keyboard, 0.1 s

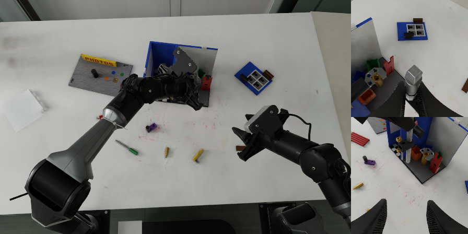R 184 704 239, -50 67 56, 72 -4 69, 44. L 60 722 365, 61 68 40, 61 -8 -79, 12. Camera 957, 1 94 35, 100 -1 0

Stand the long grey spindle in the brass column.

R> d8 r5 i1 e3 j1 L> d2 f3 w12 j1 x12
